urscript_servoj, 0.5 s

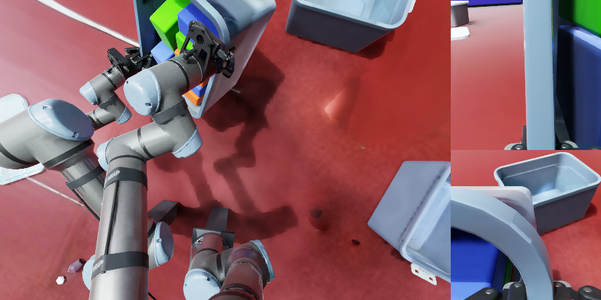R joints -62 -107 -112 -24 47 52, 685 -146 605, 61 -44 -66, -59 -81 0, 15. L joints -58 -159 -92 25 30 42, 775 205 322, 75 -55 -37, -59 -81 0, 18. Camera 428 -198 1190, -4 5 -100, 11 -99 -6
servoj([-1.0904, -1.8730, -1.9563, -0.4121, 0.8270, 0.9129]) # right
rq_move(211) # right
servoj([-1.0083, -2.7837, -1.6091, 0.4377, 0.5295, 0.7413]) # left
rq_move(202) # left

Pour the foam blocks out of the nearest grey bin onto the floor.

servoj([-1.0957, -1.9214, -1.9559, -0.1144, 0.8319, 0.6465]) # right
rq_move(255) # right
servoj([-1.0166, -2.8741, -1.5777, 0.8409, 0.6005, 0.3918]) # left
rq_move(255) # left
